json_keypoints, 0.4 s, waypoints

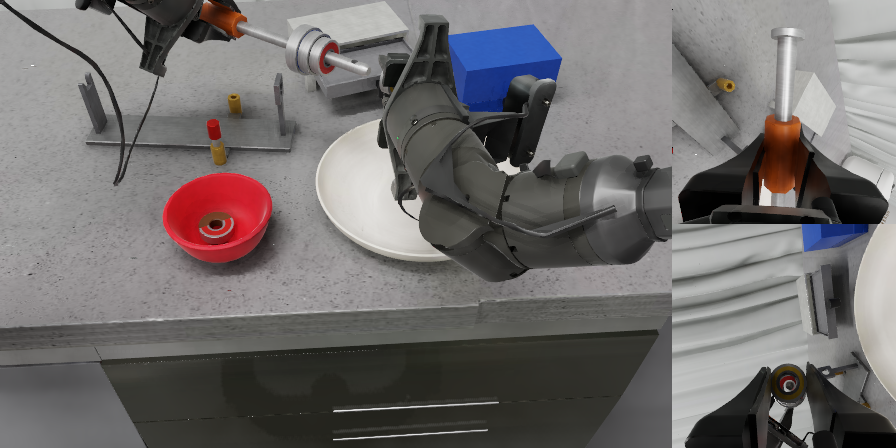R 355 -105 158, 98 12 -15, -16 10 -98, 29. L 501 70 147, 56 -43 -71, 56 -43 71, 24. Camera -133 -34 480, 69 -1 -72, -4 -100 -2
{"right": {"points": [237.7, -119.5, 175.9, 359.5, -107.2, 181.8, 351.4, -102.1, 133.6]}, "left": {"points": [433.9, 121.7, 231.7, 513.6, 60.4, 162.7, 489.1, 79.3, 131.6]}}

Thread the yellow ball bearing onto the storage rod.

{"right": {"points": [238.8, -116.4, 174.4, 358.1, -101.6, 166.5, 354.9, -99.9, 146.9]}, "left": {"points": [433.7, 121.6, 231.8, 507.0, 65.6, 154.4, 495.8, 74.2, 140.2]}}
